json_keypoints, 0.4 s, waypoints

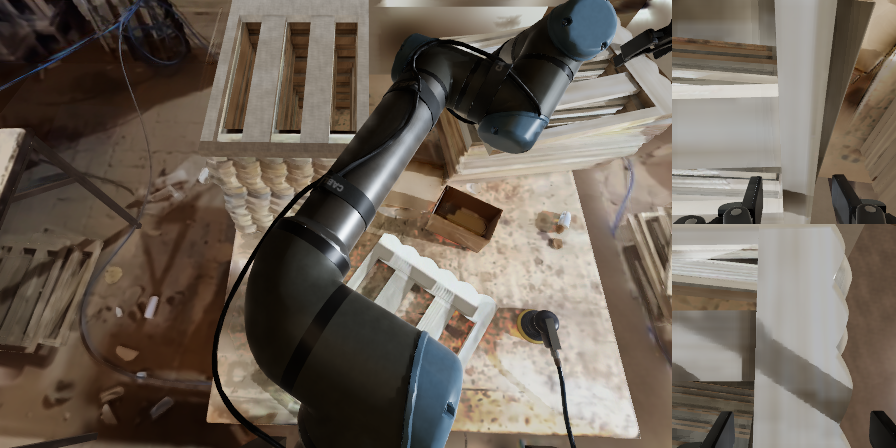R 855 -400 250, 33 9 -94, 26 -97 0, 88. L 757 -41 253, 48 12 -87, -25 97 0, 49. Camera 193 206 832, 41 3 -91, 3 -100 -2
{"right": {"points": [815.3, -410.4, 362.3, 841.3, -348.0, 249.5, 868.8, -452.0, 249.6]}, "left": {"points": [699.4, -55.4, 357.3, 748.4, -7.4, 253.1, 765.4, -73.9, 253.0]}}

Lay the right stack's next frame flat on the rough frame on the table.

{"right": {"points": [815.3, -410.9, 359.2, 841.2, -350.1, 246.4, 869.0, -449.9, 246.6]}, "left": {"points": [699.3, -55.2, 355.7, 748.9, -9.4, 251.4, 764.7, -71.7, 251.4]}}
